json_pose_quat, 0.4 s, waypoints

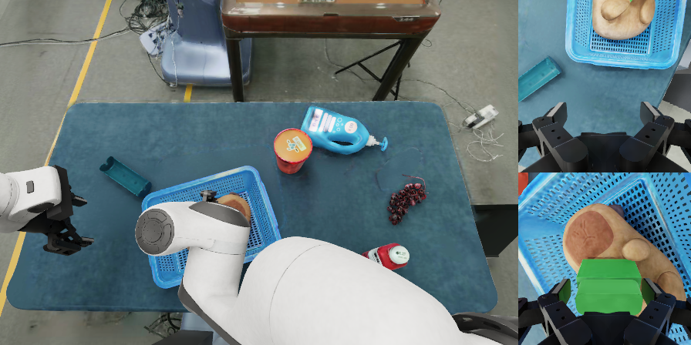R 420 119 128, 29 -6 -95, -94 14 -30, 81. L 366 364 269, 6 -13 -99, -90 -43 0, 85. Camera 253 -31 859, 38 3 -92, 5 -100 -2
{"right": {"position": [0.420, 0.119, 0.128], "rotation": [0.093, -0.646, 0.748, -0.120], "gripper": 0.081}, "left": {"position": [0.366, 0.364, 0.269], "rotation": [0.040, 0.843, -0.533, 0.061], "gripper": 0.085}}

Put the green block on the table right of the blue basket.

{"right": {"position": [0.421, 0.127, 0.123], "rotation": [0.097, -0.645, 0.750, -0.111], "gripper": 0.023}, "left": {"rotation": [0.039, 0.843, -0.533, 0.060]}}
